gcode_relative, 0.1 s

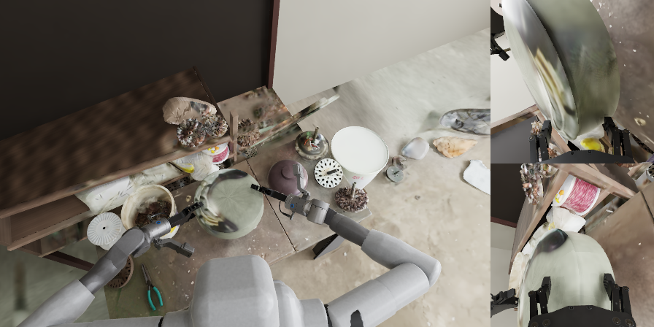R 475 -85 191, 57 74 -36, 19 -54 -82, 72. L 399 161 196, 54 -64 -55, -21 52 -83, 72. Camera 16 -21 1210, 49 -2 -87, -7 -100 -2

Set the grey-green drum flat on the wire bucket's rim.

T1 G91 G1 X-0.1 Y4.0 Z9.1 A0.0 B0.2 C0.0 S72.4
T2 G91 G1 X-0.2 Y4.3 Z8.9 A-0.1 B0.1 C0.2 S72.3
